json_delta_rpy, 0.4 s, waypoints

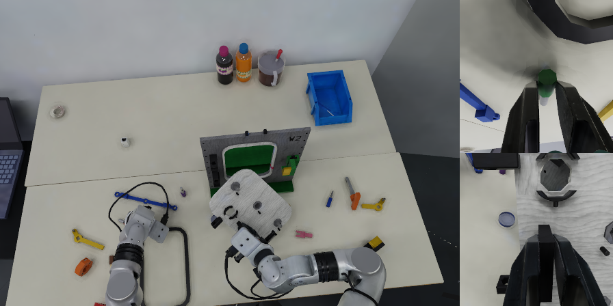R 298 -10 123, 79 37 -50, 56 -76 33, 10. L 362 308 17, 18 39 -90, -90 44 2, 13. Camera 79 22 1017, 44 -2 -90, -8 -100 -2

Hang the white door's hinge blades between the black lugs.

{"right": {"position": {"x": 48.2, "y": 9.7, "z": 31.6}, "rotation": {"roll": 19.0, "pitch": -14.9, "yaw": -19.0}, "grip": 0.00}, "left": {"position": {"x": 0.0, "y": -0.1, "z": 0.1}, "grip": 0.01}}
